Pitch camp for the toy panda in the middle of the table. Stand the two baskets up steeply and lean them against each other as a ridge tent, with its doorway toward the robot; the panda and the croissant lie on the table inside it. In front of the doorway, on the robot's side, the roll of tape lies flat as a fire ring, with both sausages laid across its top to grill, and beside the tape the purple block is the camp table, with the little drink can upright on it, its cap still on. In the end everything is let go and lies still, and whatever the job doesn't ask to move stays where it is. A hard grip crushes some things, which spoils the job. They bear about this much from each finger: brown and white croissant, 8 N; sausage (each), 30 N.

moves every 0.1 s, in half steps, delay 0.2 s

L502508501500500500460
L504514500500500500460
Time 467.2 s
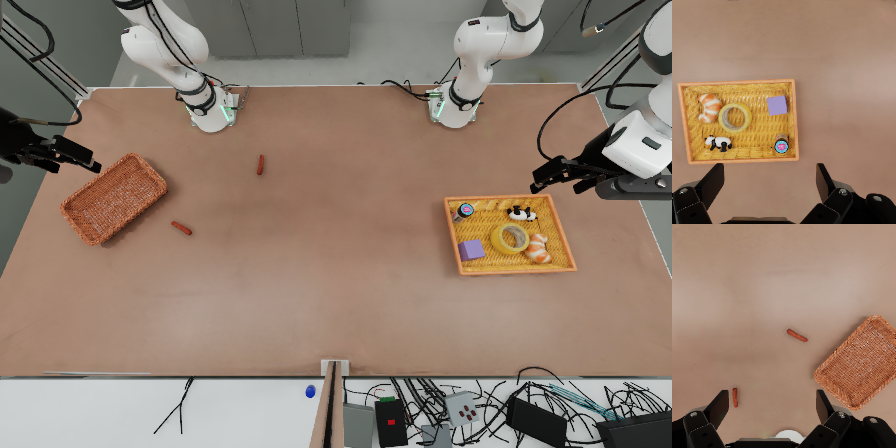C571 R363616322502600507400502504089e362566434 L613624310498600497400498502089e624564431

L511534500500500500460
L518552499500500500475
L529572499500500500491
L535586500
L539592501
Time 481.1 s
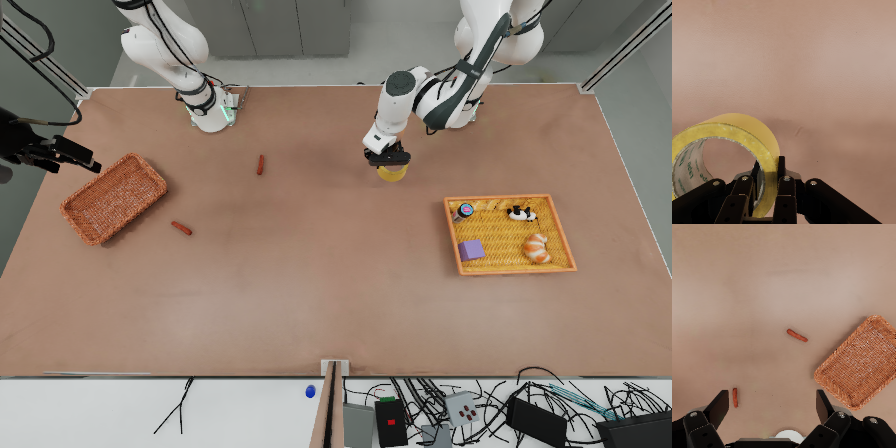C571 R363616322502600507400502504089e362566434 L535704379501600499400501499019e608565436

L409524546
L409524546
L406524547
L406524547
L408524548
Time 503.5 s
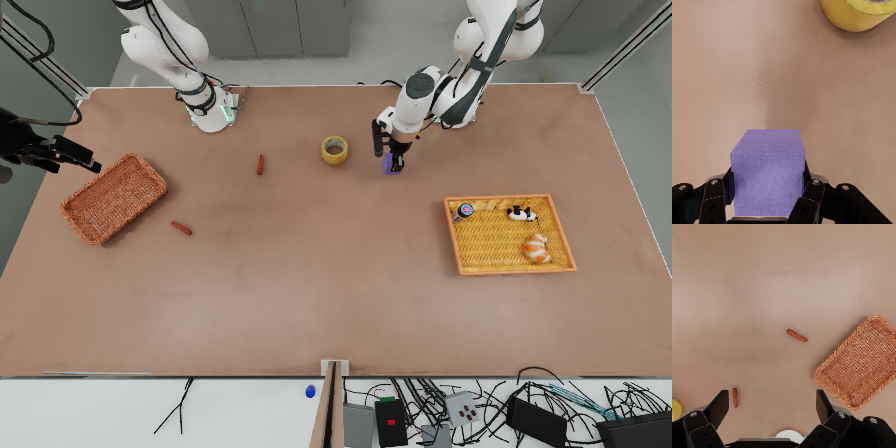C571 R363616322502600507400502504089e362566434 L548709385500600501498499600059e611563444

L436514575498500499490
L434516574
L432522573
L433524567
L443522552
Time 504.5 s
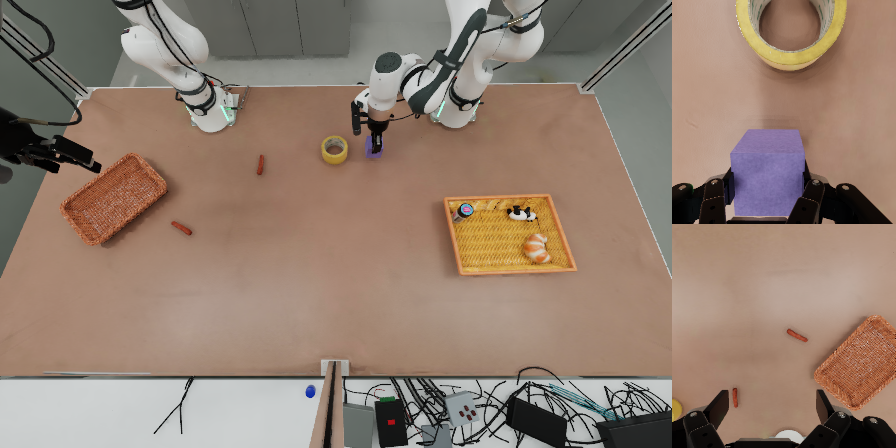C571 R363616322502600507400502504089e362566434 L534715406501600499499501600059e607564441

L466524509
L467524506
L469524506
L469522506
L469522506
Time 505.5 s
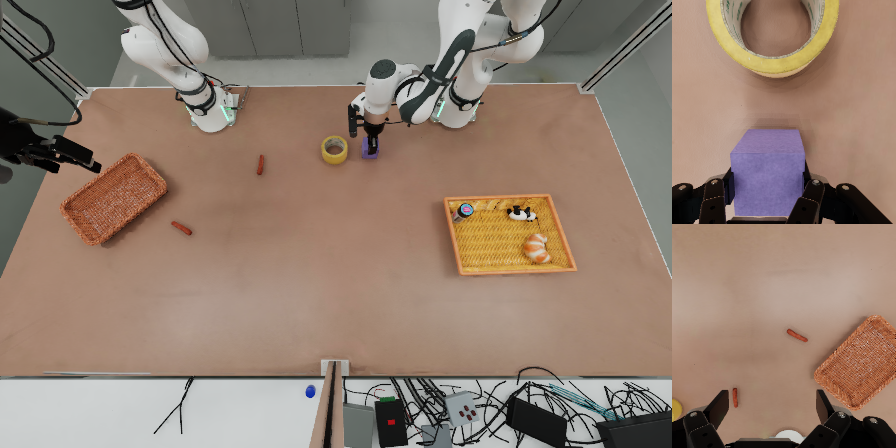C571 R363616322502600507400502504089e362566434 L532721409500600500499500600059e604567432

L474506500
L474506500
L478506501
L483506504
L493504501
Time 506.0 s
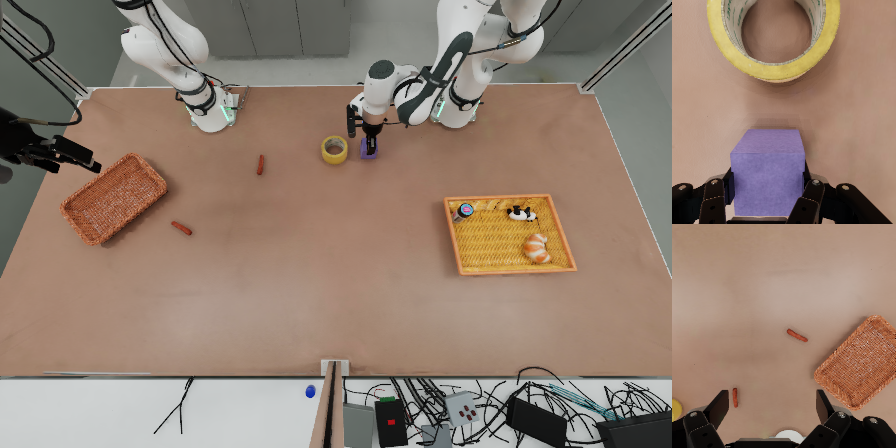C571 R363616322502600507400502504089e362566434 L529721409500600500499500600059e603567430

hold
hold
L505496498
L504496500
L504496500
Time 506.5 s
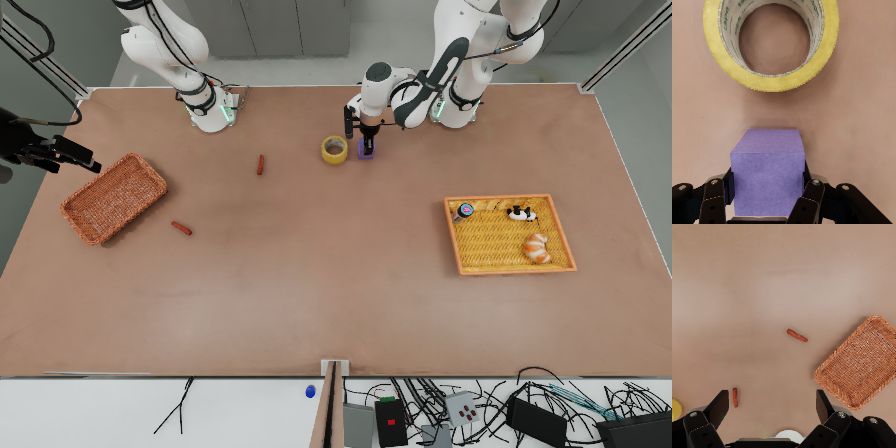C571 R363616322502600507400502504089e362566434 L528722409499600501499499600059e602568428

L504496500
L504496500
L504496500
L504496500
L504496500
L504496500498500499516
L504496500498500499516
L504496500498500499516
L505496498498500499510
L505488498
L503480497
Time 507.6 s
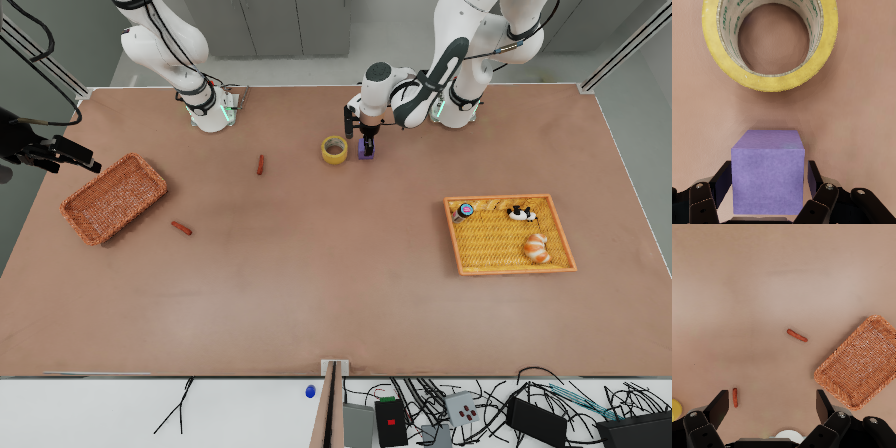C571 R363616322502600507400502504089e362566434 L528722409500600501499499600075e602568429

L506462496
L506446496
L517436485
L531432474
L550444458
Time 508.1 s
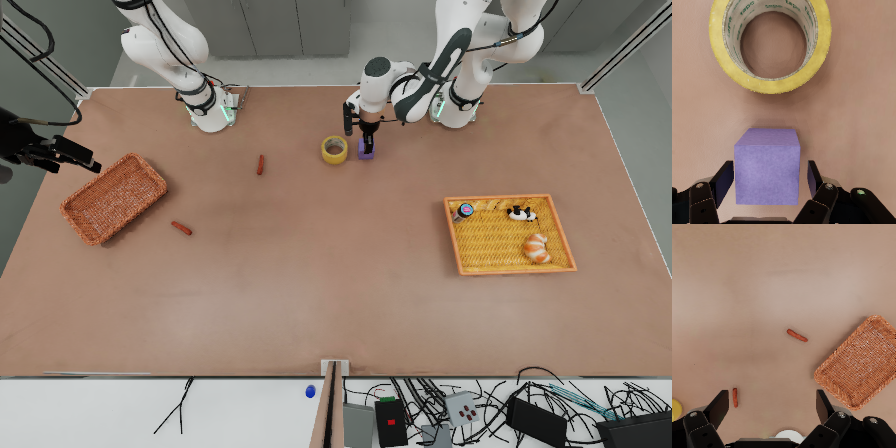C571 R363616322502600507400502504089e362566434 L527717410500600501498499600075e604567433

L564458447
L574474438
L577482435
L576488432
L574490434
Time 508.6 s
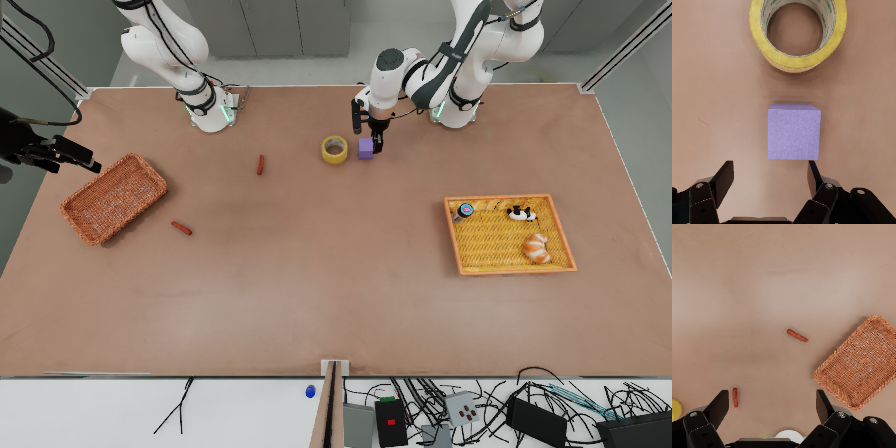C571 R363616322502600507400502504089e362566434 L537709401501600499498501600075e609563448

L573490435
L572488437
L572488437
L572486437
L571486439
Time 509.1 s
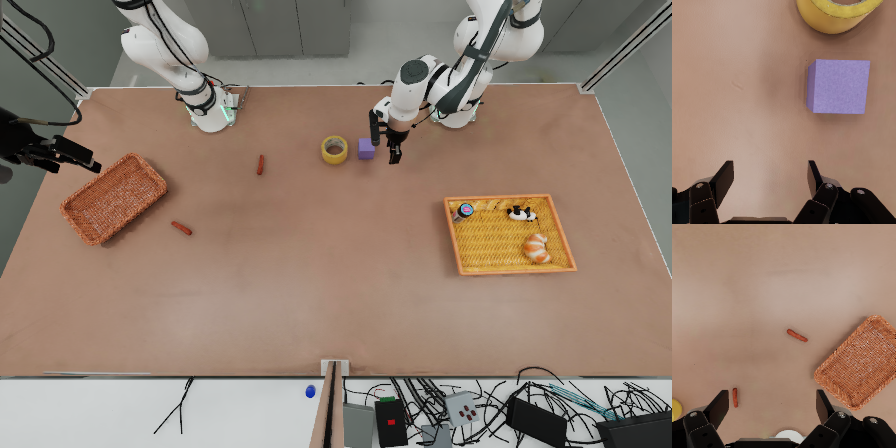C571 R363616322502600507400502504089e362566434 L551707388501600499498501600075e612562451

L573488440
L573488440
L573490440
L573490440
L573490440
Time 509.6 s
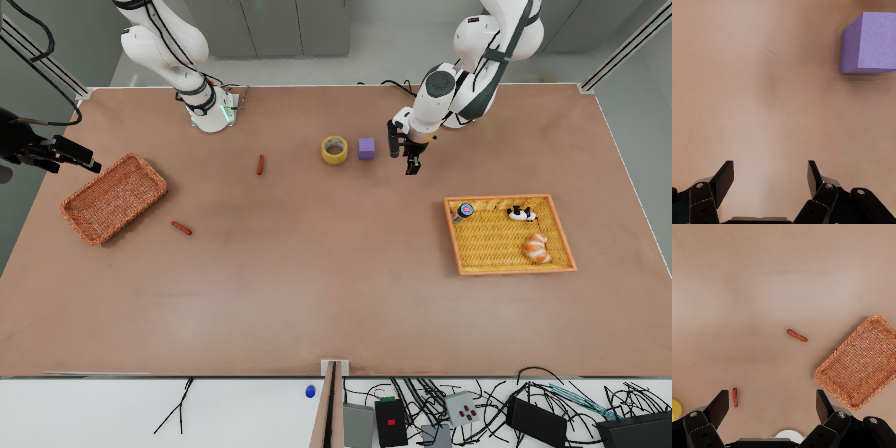C571 R363616322502600507400502504089e362566434 L565705375501600499498501600075e614562450

L572488437
L572486433
L572486428
L572488428
L572490428
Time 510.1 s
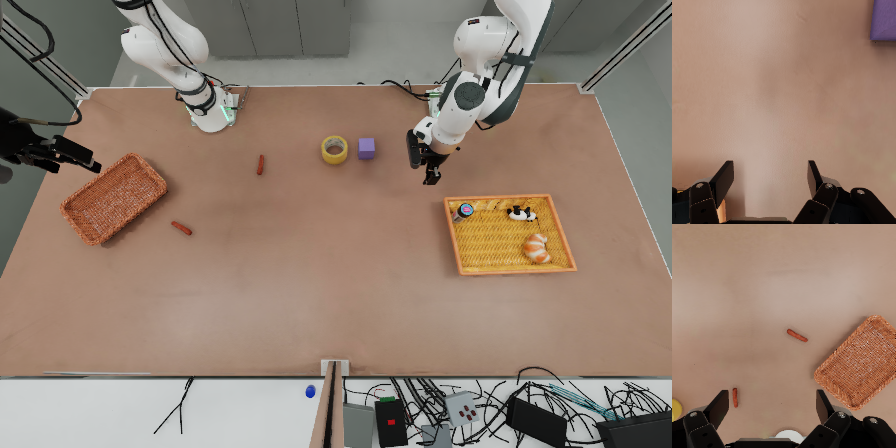C571 R363616322502600507400502504089e362566434 L578703364500600499497501600075e616562449

L570496428504506502500
L571500426504506502500
L569504425506504502500
L568510422506504502500
L566516421507504503500
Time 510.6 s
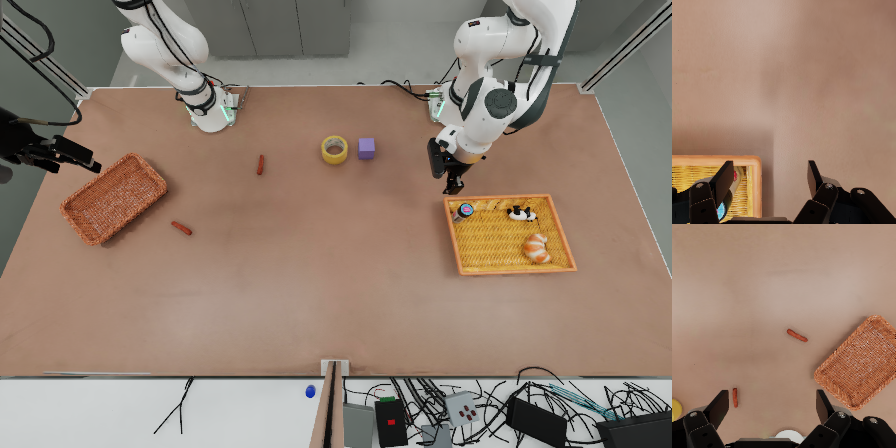C571 R363616322502600507400502504089e362566434 L593698353501600497497503600075e618562446

L562520424507506503500
L556524430507506503500
L548524438507506503500
L532526455507506503500
L525524461507506503500
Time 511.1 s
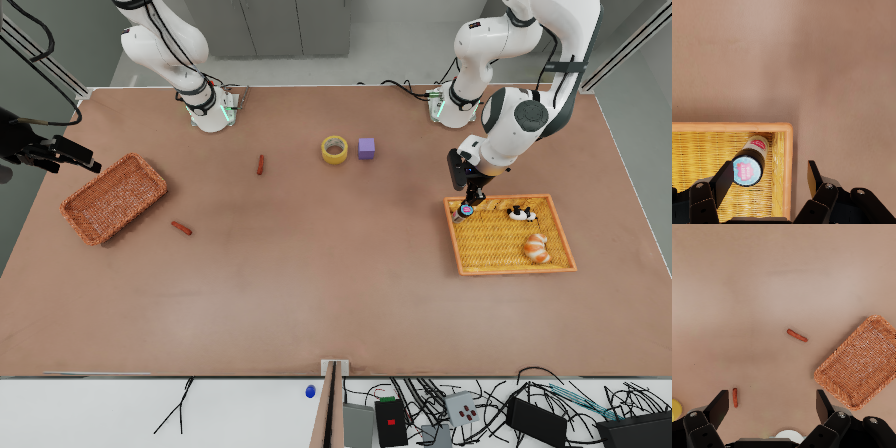C571 R363616322502600507400502504089e362566434 L604697342502600497496503600075e621562440

L524524464507506503500
L526522465506506502500
L525522467506506502500
L524524469506504502500
L520524474506504502500
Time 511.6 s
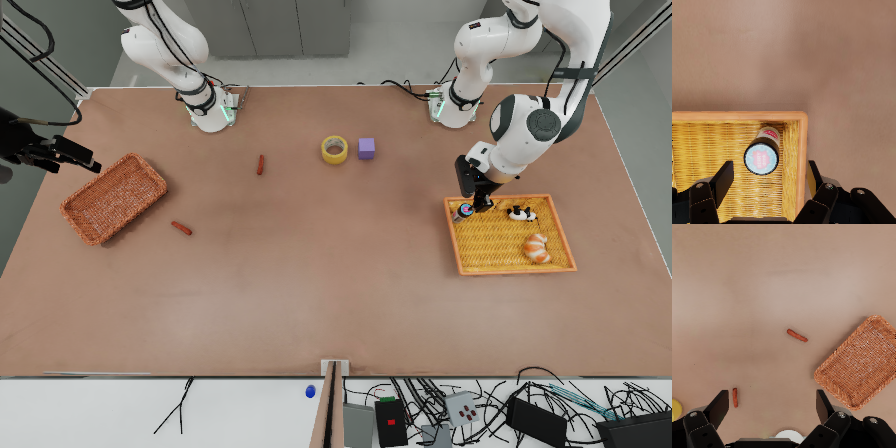C571 R363616322502600507400502504089e362566434 L608697338502600498497502600075e622563437

L520526474506506502500
L522526473506506502500
L522526474506506502500
L518526477507506503500
L513526479507506503500
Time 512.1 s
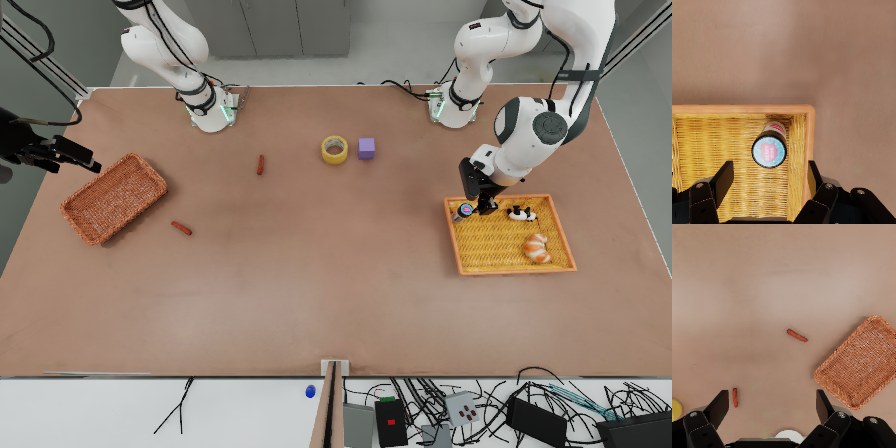C571 R363616322502600507400502504089e362566434 L610696336502600497496503600075e622563435

L510526482506506502500
L510526482505504504500
L509526484505504504500
L508524486505504504500
L504522491
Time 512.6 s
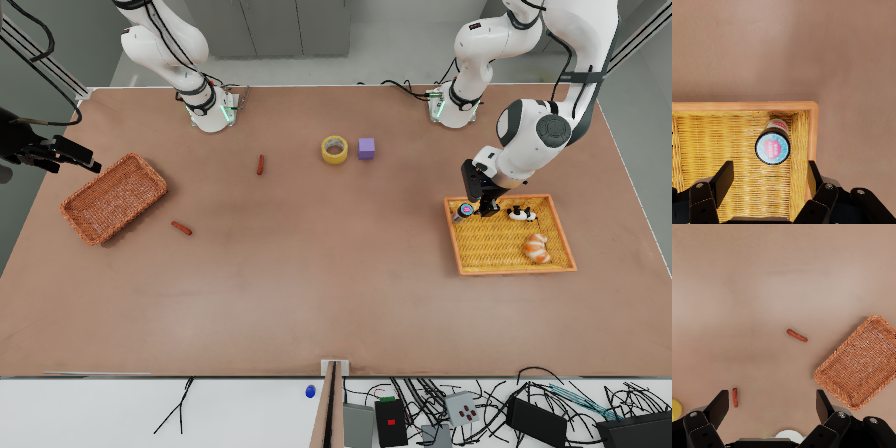C571 R363616322502600507400502504089e362566434 L611697334501600498498502600075e623564433

L498514495
L494506498
L496498500
L497492503
L496492505
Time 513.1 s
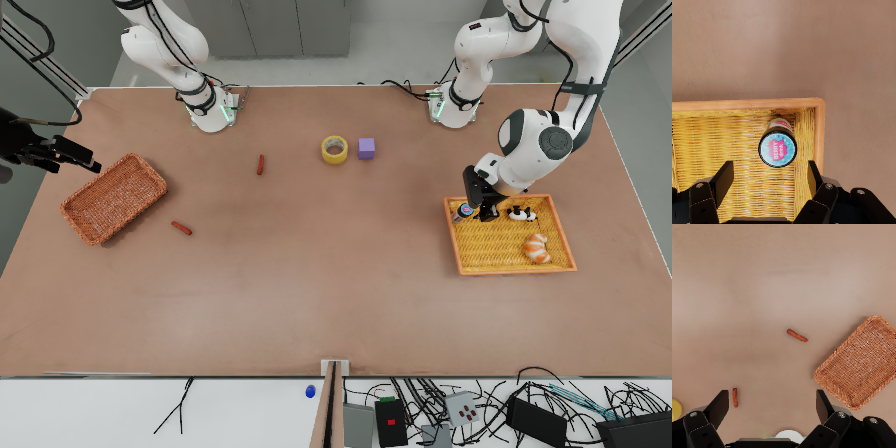C571 R363616322502600507400502504089e362566434 L612701333500600501499499600075e624565429

L496492505
L498494506
L498494506
L498494506
L498494506
L498494506
L499496506
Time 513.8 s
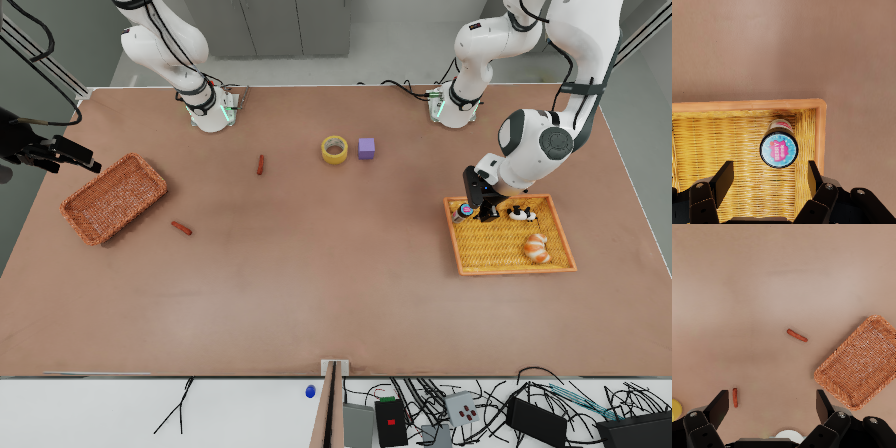C571 R363616322502600507400502504089e362566434 L612700332500600501499499600075e624565429

L499498508
L501500509
L499502506
L500502504
hold
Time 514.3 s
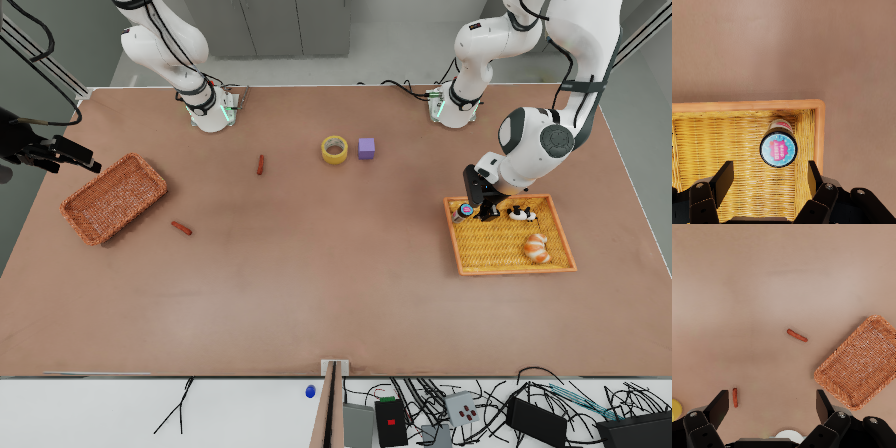C571 R363616322502600507400502504089e362566434 L612700333500600500499500600075e624564430

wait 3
L498506499
L496514500
L493532501
L492548503
L493562501
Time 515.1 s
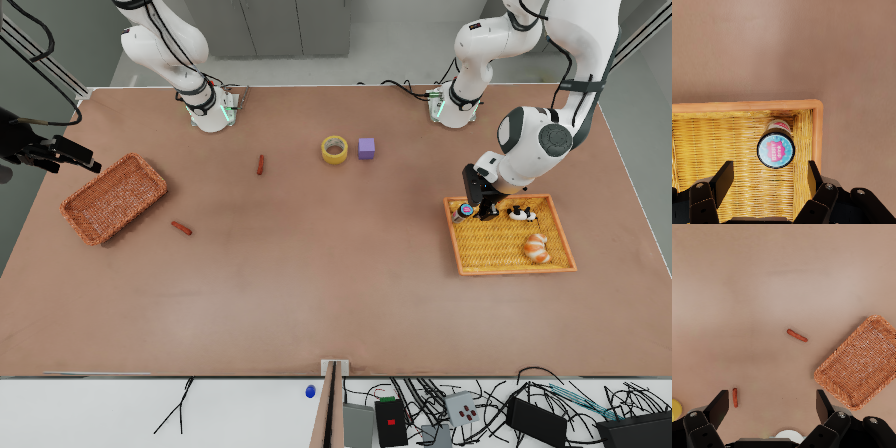C571 R363616322502600507400502504089e362566434 L611700334500600500499500600075e624565429

L493572497
L495570491
L497562488
L499550487
L502538486
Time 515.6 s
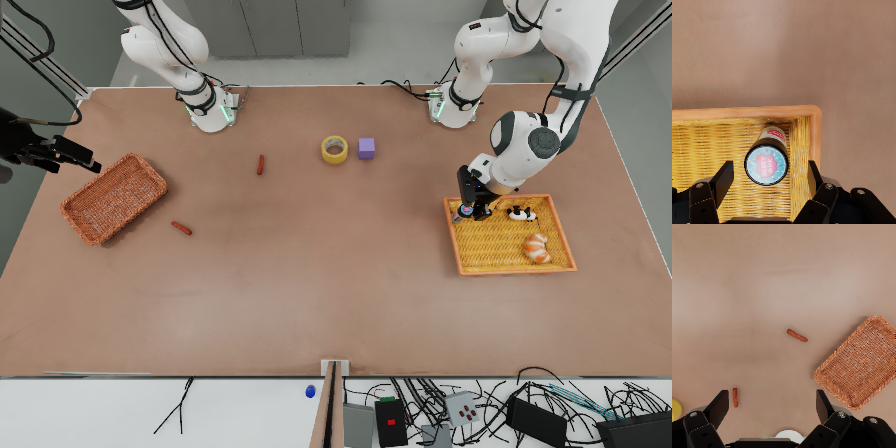C571 R363616322502600507400502504089e362566434 L610708336498600499500501600075e624565427

L504528486502498494500
L504522486501498494500
L504520484501498494500
L504520484
L505520487
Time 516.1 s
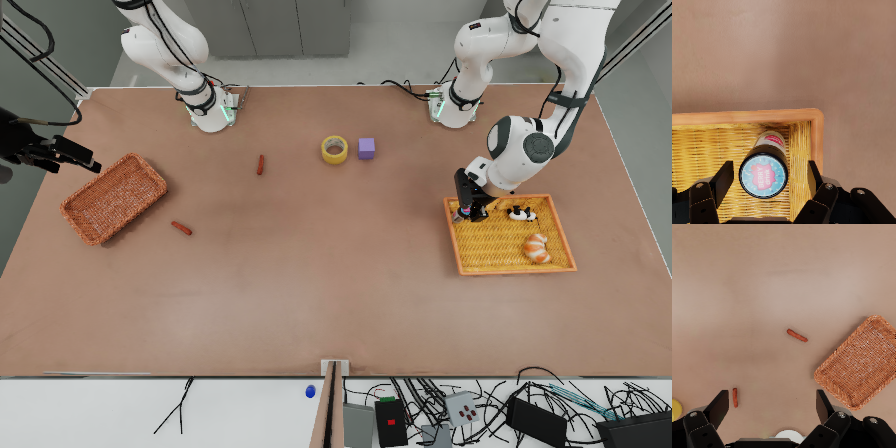C571 R363616322502600507400502504089e362566434 L610710336498600499500501600075e624567424

L504518486
L502514486503498499460
L501508487502498501460
L499502491500500500460
L501498498500500500460
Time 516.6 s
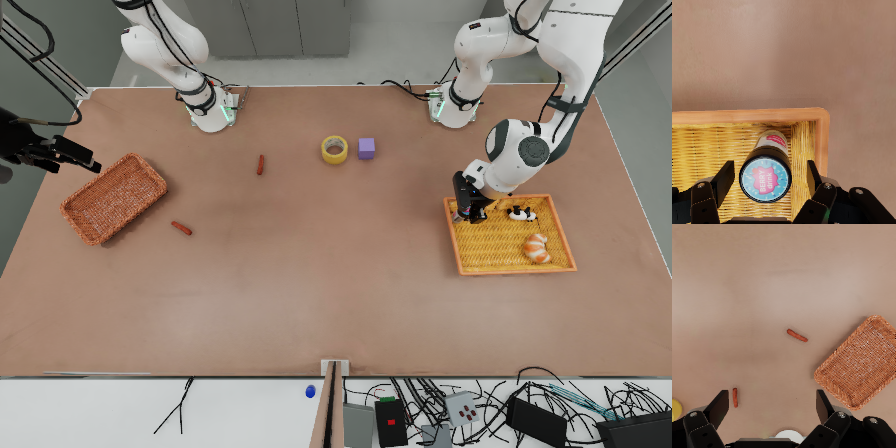C571 R363616322502600507400502504089e362566434 L610713334500600500499500600056e624567421

L500492504501500498460
L500492504501500498460
L500484504500500500460
L500478504
L502460505
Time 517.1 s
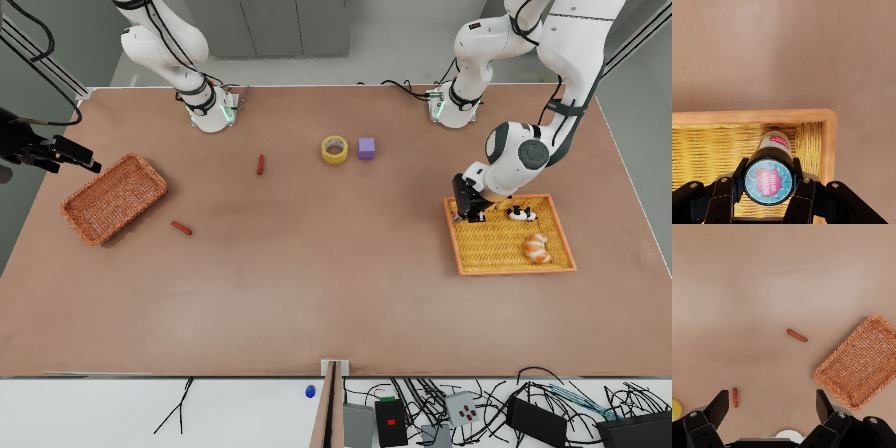C571 R363616322502600507400502504089e362566434 L610713333500600500498500600047e624568420

L501442507
L502418512
L502398516
L500392520
L497394523
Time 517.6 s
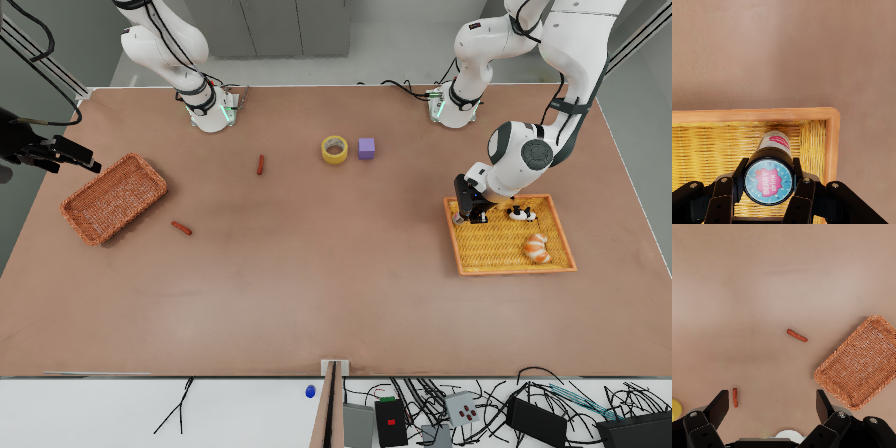C571 R363616322502600507400502504089e362566434 L611708331501600500498500600047e624567423

L494414525
L491432527
L489454526502504505490
L489468526502504505490
L488474523502504505490
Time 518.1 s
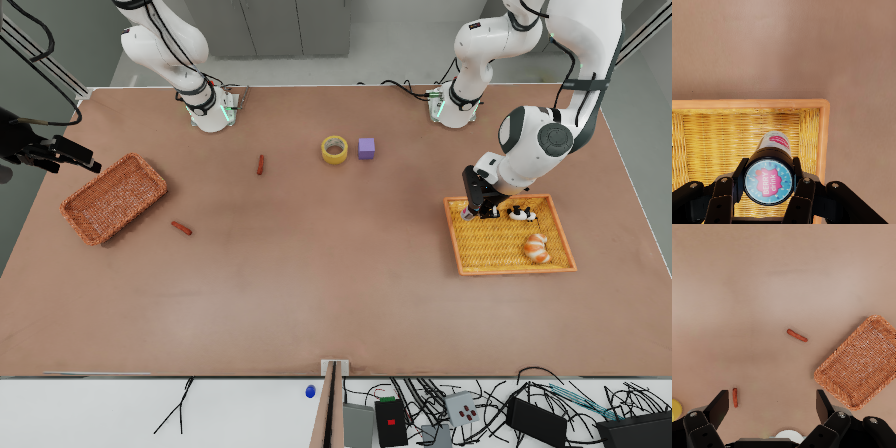C571 R363616322502600507400502504089e362566434 L612696331503600499497501600047e623564430

L488476523502504505490
L489476521502504505490
L491476522501504507490
L492476518500504504490
L497480516
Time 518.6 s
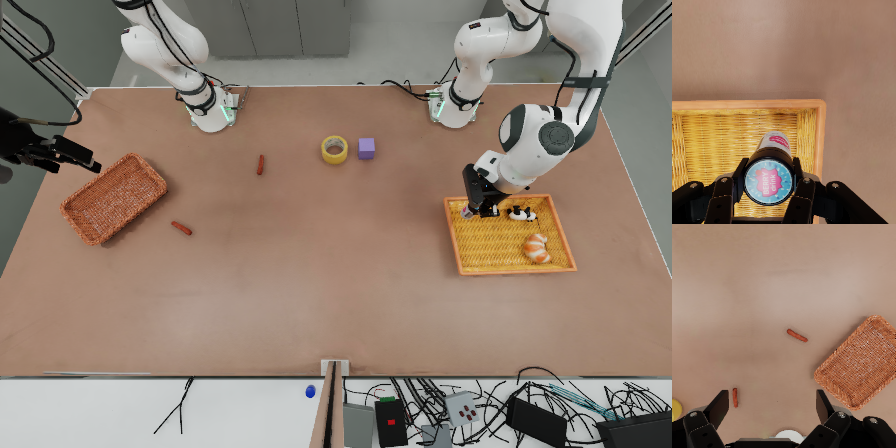C571 R363616322502600507400502504089e362566434 L611696332502600500498500600047e623564432

L501488513
L502498512
L503506508
L505508504
L503506497
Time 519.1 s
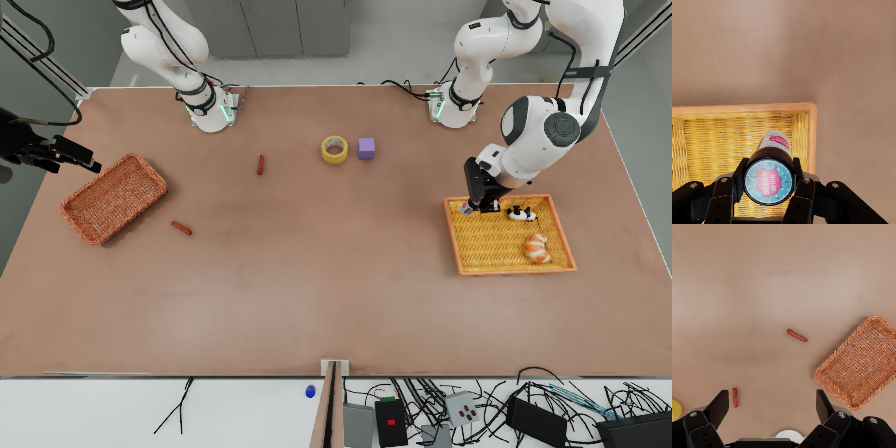C571 R363616322502600507400502504089e362566434 L610692334501600500499500600047e623563435

L501502494
L499502491
L497502492
L499502493
L498502495
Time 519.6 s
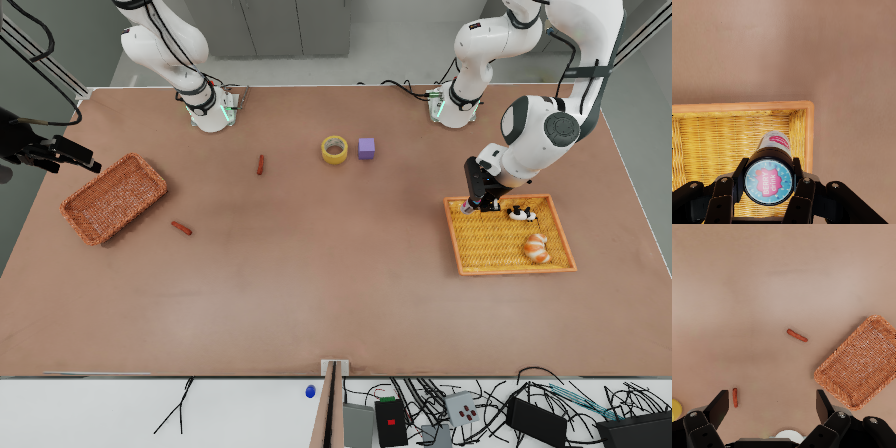C571 R363616322502600507400502504089e362566434 L610693335501600500499500600047e623563435

L500502496
L499502497
L499504497
L499504497
L499504497
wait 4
L495502502
L488500508
L474498521
L461496536
